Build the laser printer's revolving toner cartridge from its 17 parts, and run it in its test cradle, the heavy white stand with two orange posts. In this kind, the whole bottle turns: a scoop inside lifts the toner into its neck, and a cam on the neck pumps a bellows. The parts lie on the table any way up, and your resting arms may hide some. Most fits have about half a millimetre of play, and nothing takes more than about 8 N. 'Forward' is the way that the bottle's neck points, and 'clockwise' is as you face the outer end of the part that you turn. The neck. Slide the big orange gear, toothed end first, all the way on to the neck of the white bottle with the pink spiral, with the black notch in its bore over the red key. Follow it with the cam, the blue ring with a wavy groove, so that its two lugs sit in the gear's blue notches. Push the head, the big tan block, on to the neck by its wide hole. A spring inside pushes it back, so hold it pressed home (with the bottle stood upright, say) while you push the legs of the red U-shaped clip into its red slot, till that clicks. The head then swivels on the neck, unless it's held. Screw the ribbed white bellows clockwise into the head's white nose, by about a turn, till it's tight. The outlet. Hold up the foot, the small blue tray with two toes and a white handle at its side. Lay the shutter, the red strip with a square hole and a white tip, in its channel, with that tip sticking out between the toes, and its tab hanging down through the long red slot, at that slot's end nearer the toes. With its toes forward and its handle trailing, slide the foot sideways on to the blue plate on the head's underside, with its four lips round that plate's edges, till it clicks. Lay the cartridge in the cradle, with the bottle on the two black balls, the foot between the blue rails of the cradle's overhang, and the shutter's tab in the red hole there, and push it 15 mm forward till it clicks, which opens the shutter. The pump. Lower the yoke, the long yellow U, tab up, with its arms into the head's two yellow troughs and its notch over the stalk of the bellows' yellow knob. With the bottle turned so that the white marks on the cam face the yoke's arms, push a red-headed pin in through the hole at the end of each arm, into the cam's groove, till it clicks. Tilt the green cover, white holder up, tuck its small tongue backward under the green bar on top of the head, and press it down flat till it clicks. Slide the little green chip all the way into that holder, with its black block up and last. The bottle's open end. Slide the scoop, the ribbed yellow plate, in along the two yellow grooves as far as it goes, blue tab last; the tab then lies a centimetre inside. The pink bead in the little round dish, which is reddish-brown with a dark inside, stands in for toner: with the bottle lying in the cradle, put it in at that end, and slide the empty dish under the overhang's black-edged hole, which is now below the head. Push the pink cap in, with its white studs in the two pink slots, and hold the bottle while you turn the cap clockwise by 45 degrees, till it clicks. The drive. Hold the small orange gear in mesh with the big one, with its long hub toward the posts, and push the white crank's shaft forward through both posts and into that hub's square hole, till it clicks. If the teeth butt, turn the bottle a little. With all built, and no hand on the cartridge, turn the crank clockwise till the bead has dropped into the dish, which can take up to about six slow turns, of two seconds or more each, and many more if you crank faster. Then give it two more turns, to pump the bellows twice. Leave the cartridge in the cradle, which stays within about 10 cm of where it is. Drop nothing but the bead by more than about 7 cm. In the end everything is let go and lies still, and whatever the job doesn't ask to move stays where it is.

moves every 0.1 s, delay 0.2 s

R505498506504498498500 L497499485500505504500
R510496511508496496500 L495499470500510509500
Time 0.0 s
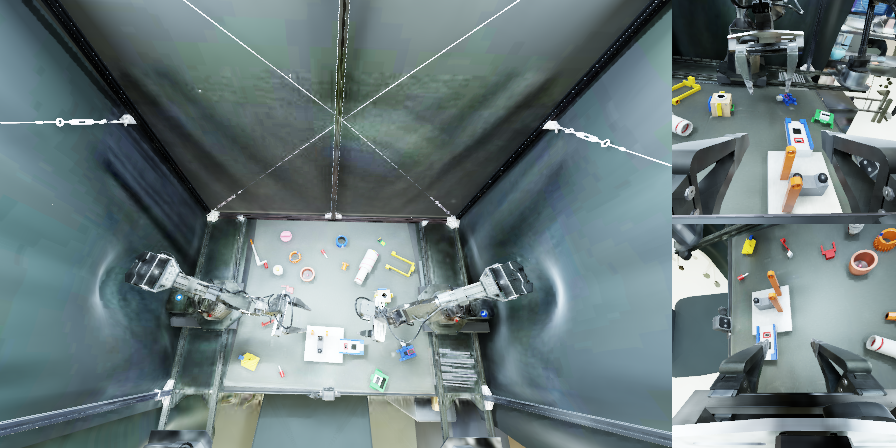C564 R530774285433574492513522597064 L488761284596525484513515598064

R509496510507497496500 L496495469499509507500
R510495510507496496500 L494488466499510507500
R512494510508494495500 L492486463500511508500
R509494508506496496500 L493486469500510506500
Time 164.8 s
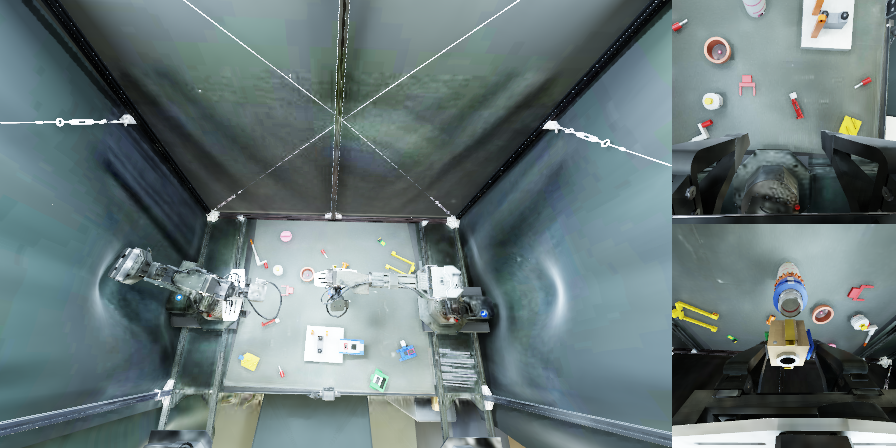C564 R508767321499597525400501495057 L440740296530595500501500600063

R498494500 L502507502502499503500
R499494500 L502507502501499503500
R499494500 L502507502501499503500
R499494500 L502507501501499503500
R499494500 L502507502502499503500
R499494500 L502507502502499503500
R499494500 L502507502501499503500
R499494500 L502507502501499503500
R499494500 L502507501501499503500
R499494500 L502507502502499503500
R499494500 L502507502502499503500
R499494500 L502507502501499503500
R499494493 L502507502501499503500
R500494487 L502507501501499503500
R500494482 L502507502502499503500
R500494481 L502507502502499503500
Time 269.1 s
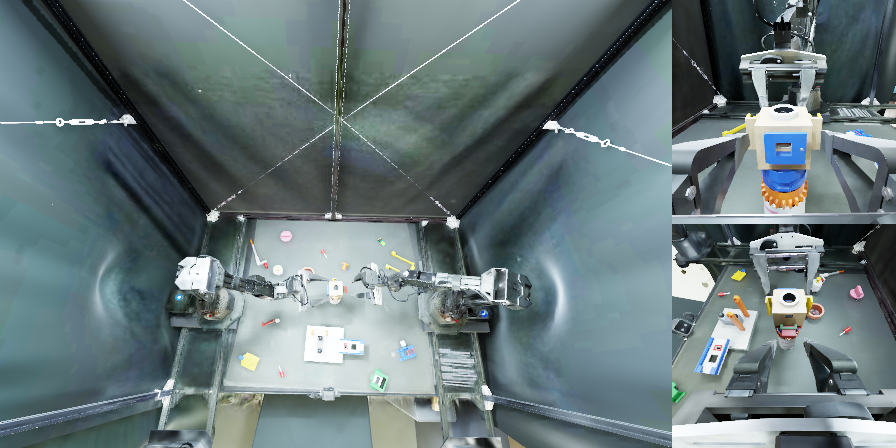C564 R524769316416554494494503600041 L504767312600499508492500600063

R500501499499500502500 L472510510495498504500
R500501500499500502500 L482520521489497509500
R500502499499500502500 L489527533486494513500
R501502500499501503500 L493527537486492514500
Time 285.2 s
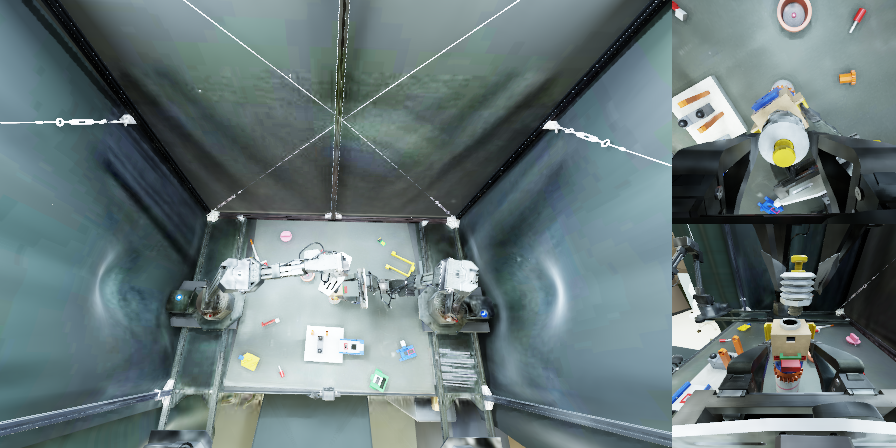C564 R511768315400500494494502600051 L509754314494600500449497414040

L502488494500502496490
L502488494500501496490
L502488494500501496490
L501488494500502497490
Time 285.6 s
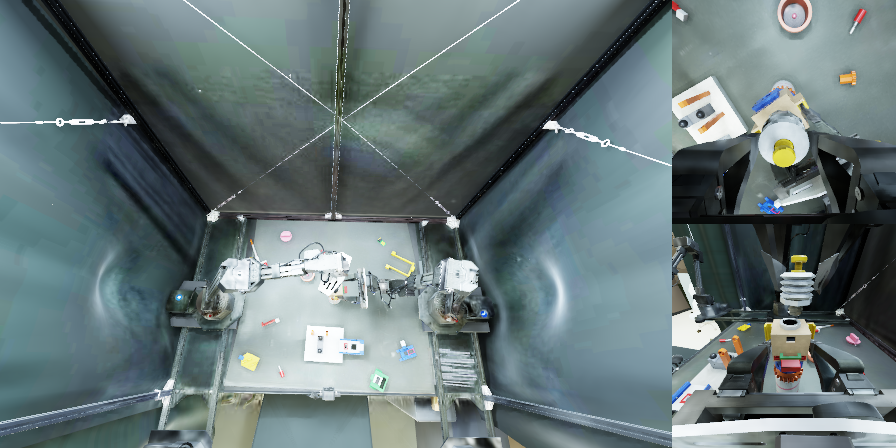C564 R511768315400500494494502600051 L509754314494600500449497414040

L501488494500502497490
L501488494500501497490
L502488494500501496490
L502488494500502496490
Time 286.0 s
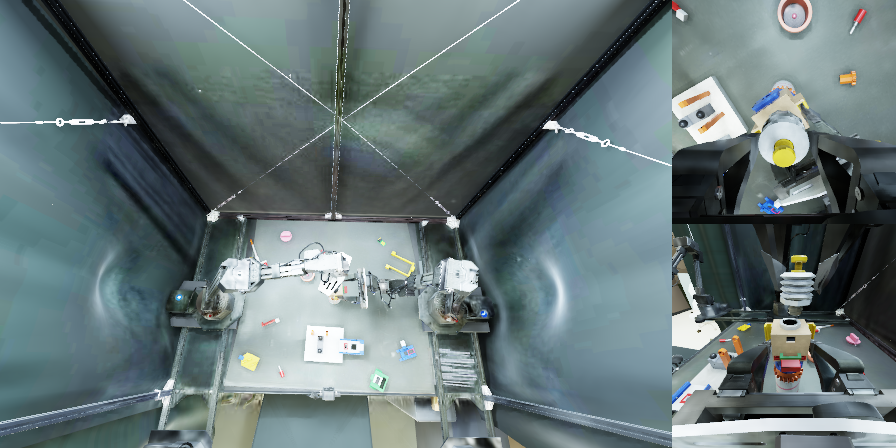C564 R511768315400500494494502600051 L509754314494600500449497414040

L503491494501501497490
L504493494501500497490
L505496494502500498490
L505497494501500497490
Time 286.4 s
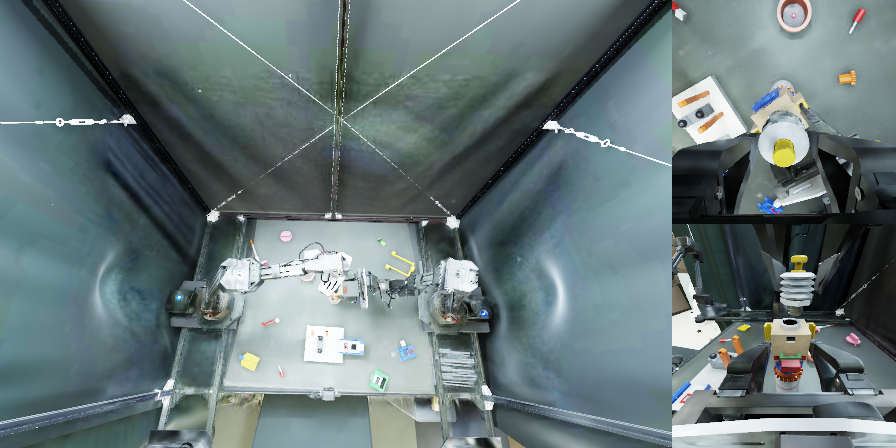C564 R511768315400500494494502600051 L510754314494600500450497414040

L504498494501501497490
L502495494500501497490
L501493494
L500492495
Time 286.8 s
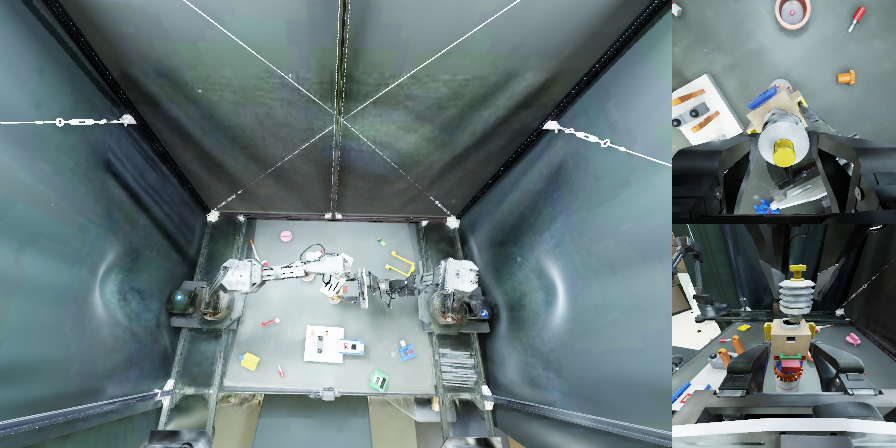C564 R511768315400500494494502600051 L511756314494600501450498413040

L500492495
L500491494
L500491495
L500491495
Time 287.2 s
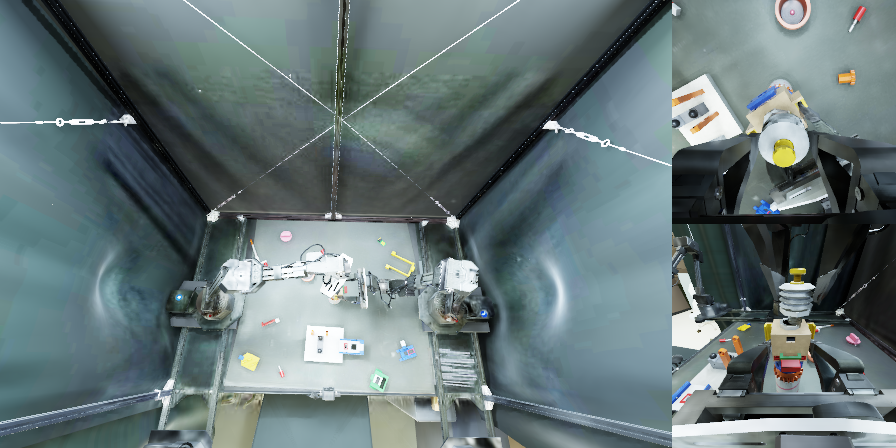C564 R511768315400500494494502600051 L511757314494600501450498413040

L500491495
L500491494
L500491495
L500491495
L499491496
L500492498
L500492500
L500493500
L500493500
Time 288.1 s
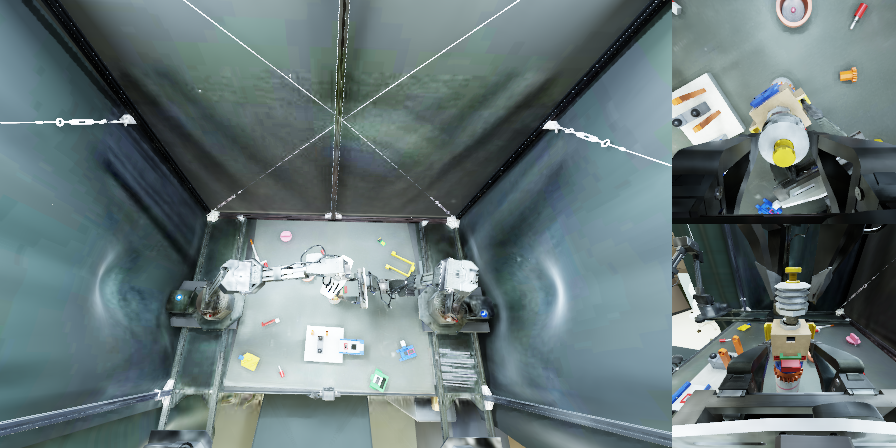C564 R511768315400500494494502600051 L511756313495600501450499414040

L500493500
L500493500
L500493500
L500494500
L500495500
L500497500
L500497500
L500497500
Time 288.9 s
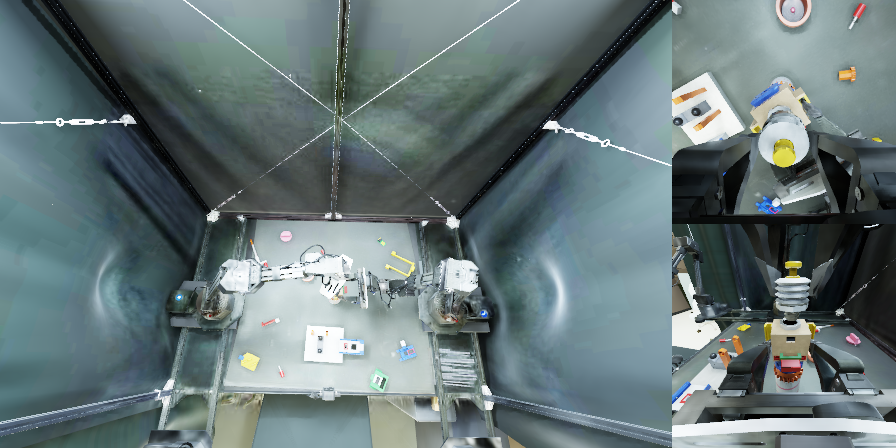C564 R511768315400500494494502600051 L511755313496600501450499414040

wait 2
L500500499
L500501499
L500504499
L499506499
L499506499
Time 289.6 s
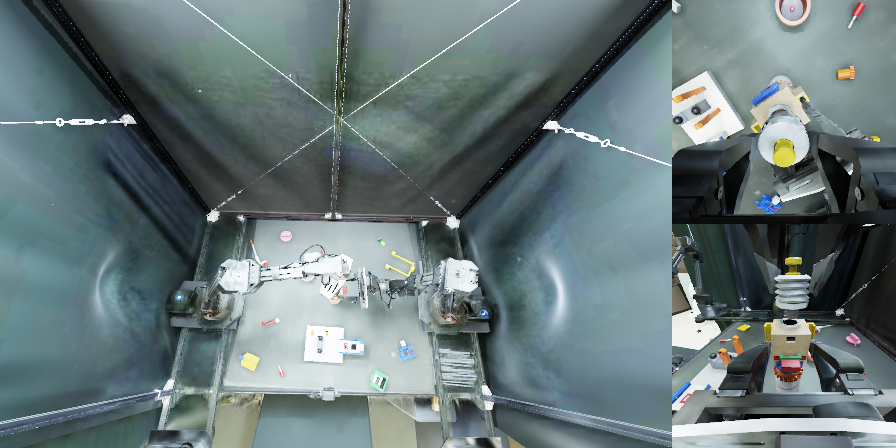C564 R511768315400500494494502600051 L511755313497600501450500414040

L499506499
L500506499
L499507500
L499507500
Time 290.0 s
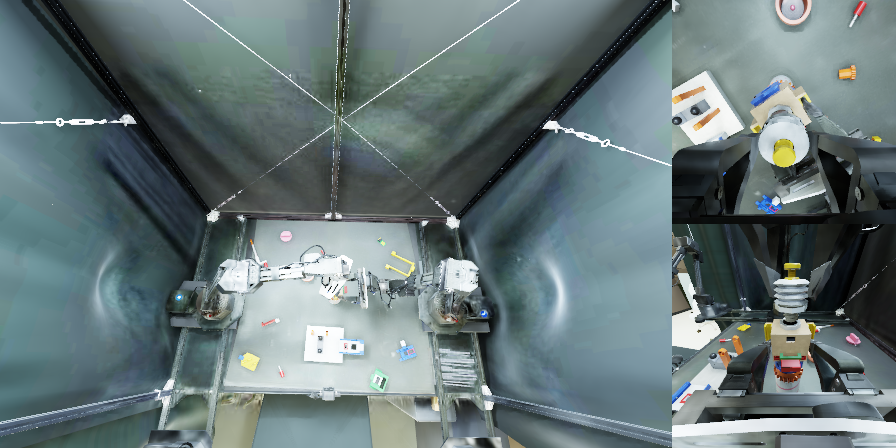C564 R511768315400500494494502600051 L511756313497600501450500414040

L499507500
L499507500
L499508500
L499510500
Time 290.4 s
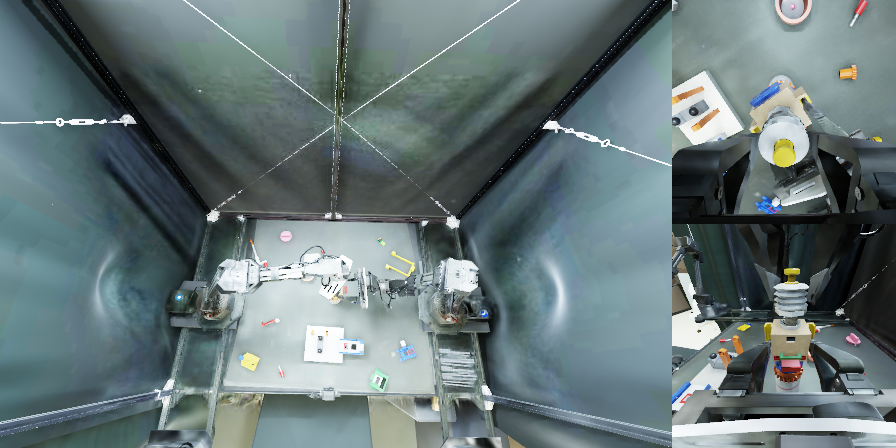C564 R511768315400500494494502600051 L511757312497600501450500414040

L500511500
L500512500
L499514500
L500500500500500500490
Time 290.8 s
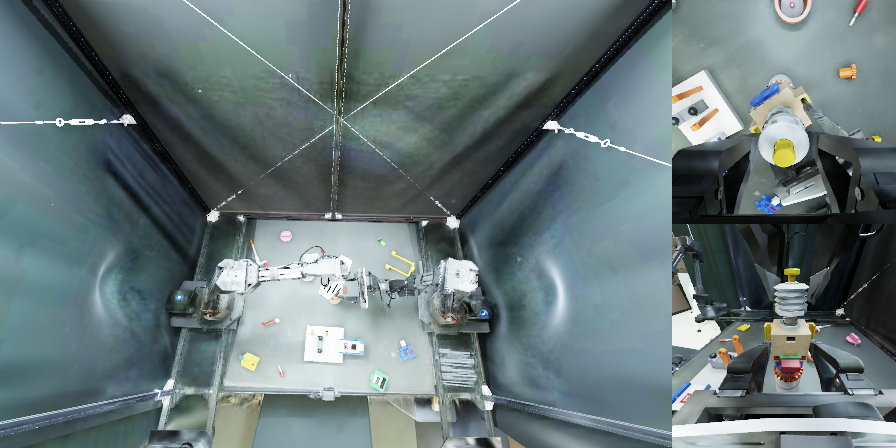C564 R511768315400500494494502600051 L511757312498600502450500414040

hold
hold
L501502500
L502502500
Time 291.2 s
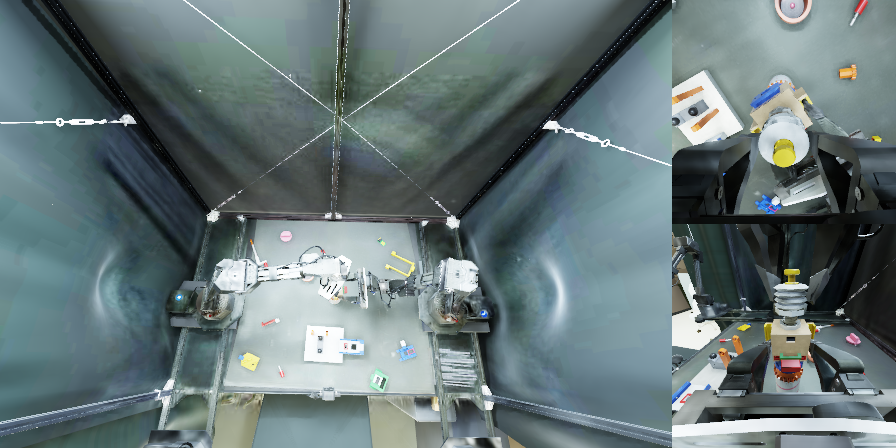C564 R511768315400500494494502600051 L510757312498600502450500414040

hold
L502501500
L502502500
L502503500
L502505500
L502506500
L501508500
L500508500
L499507500
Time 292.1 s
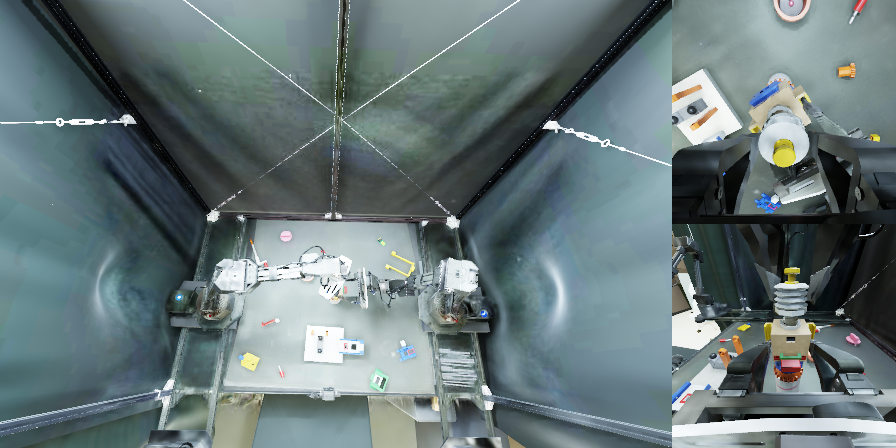C564 R511768315400500494494502600051 L511757313500600502450501414040

L499507500
L499507500
L499506500
L499506500
L499506500
L499506500
L499506500
L499507500
L499505500
L499503500
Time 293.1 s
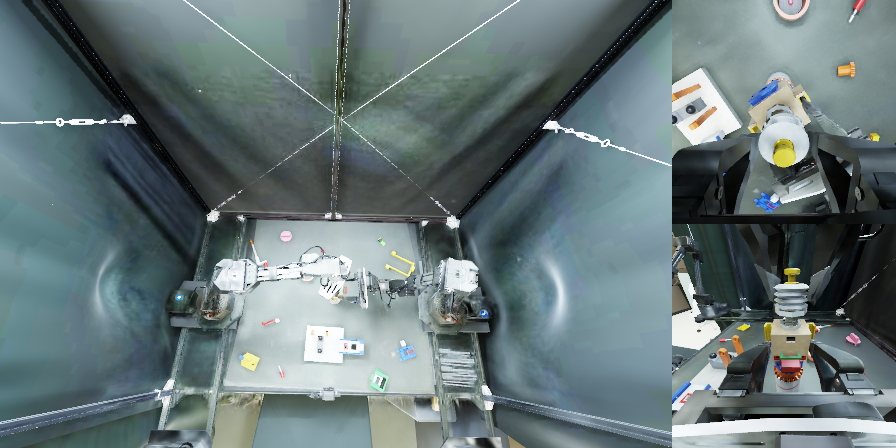C564 R511768315400500494494502600051 L511757313500600502450501414040

L499503500
L498503500
L498504500
L497504500
L497504500
L497505500
L497506500
L498507500
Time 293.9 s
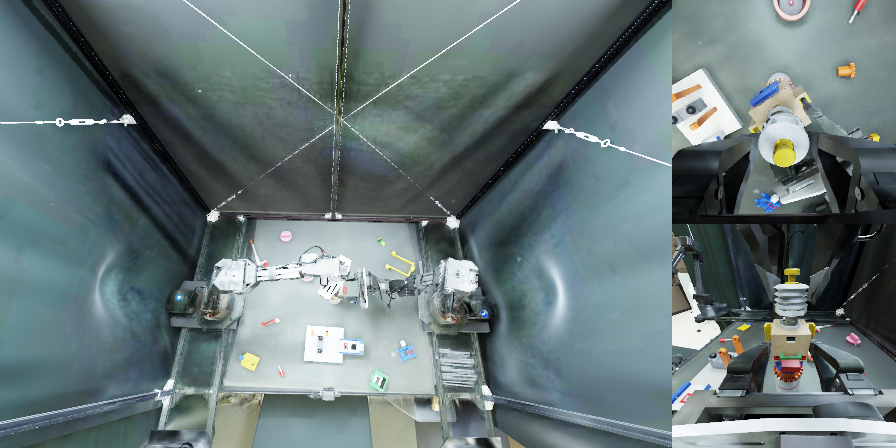C564 R511768315400500494494502600051 L511757313500600502450501414040

L498507500
L499506500
L499506500
L498507500
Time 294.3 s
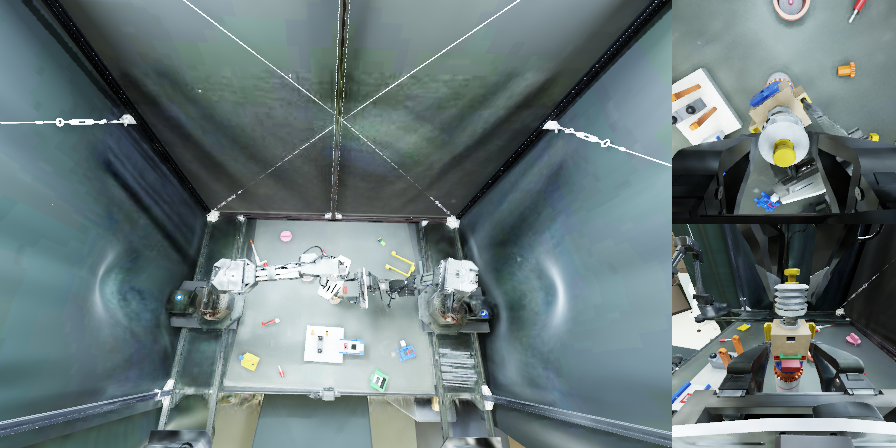C564 R511768315400500494494502600051 L511757312501600502450502414040

L498507500
L499506500
L499506500
L498506500
L498504500
L498500500
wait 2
L503501501
L503500501
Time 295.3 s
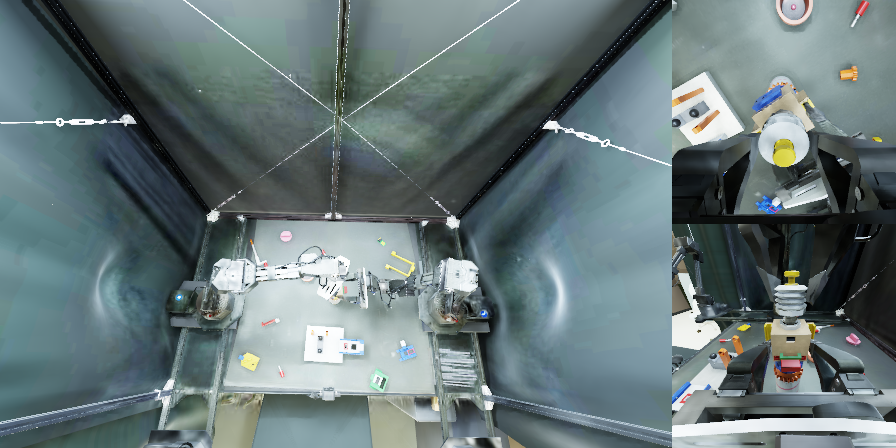C564 R511768315400500494494502600051 L509757312498600502450501414040

L502500501
hold
hold
hold
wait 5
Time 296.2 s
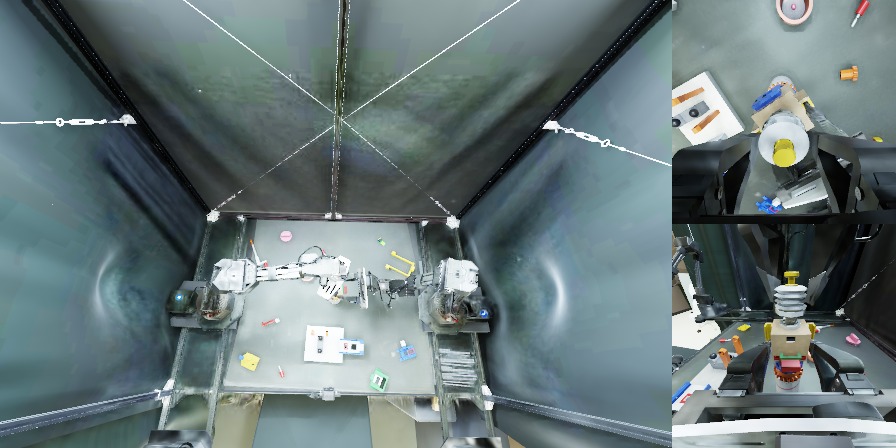C564 R511768315400500494494502600051 L510757312498600501450500414040

hold
L500502500
L500504500
L500506500
L500507500
L500500500
hold
